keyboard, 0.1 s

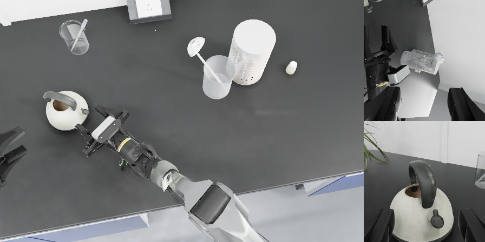R -259 895 381, -78 9 62, 63 0 78, 57. L -348 699 242, 58 34 74, 11 -93 34, 42. Camera 990, 0 92 39, 100 0 0

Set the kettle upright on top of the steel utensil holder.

R> a7 r3 w5 x1
